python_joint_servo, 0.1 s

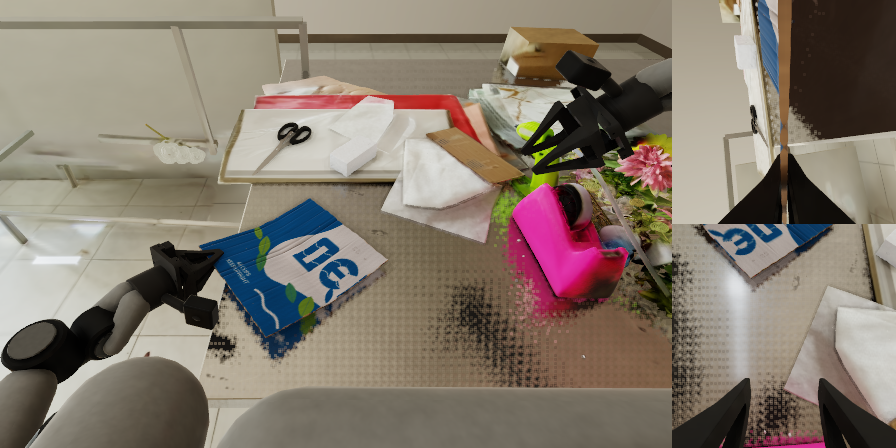R joints -24 91 -9 -121 44 9 -74, 469 -228 202, 4 68 -73, 100 -2 4, 42. L joints 42 50 39 -125 -40 -45 -9, 422 268 31, 77 -59 -25, -20 14 -97, 2. Torso joints 708. Base. Camera 65 60 482, 69 0 -72, 1 -100 0
right.servo_j([-0.413, 1.585, -0.162, -2.104, 0.774, 0.158, -1.288])
right.gripper.move(0.042)
left.servo_j([0.737, 0.871, 0.672, -2.187, -0.700, -0.791, -0.165])
left.gripper.move(0.002)
torso.move(0.708)
base.move(0.000, 0.000, 0.000)

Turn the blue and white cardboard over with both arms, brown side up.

right.servo_j([-0.373, 1.717, -0.216, -2.136, 0.841, -0.105, -1.156])
right.gripper.move(0.054)
left.servo_j([0.745, 0.871, 0.717, -2.228, -0.640, -0.783, -0.214])
left.gripper.move(0.000)
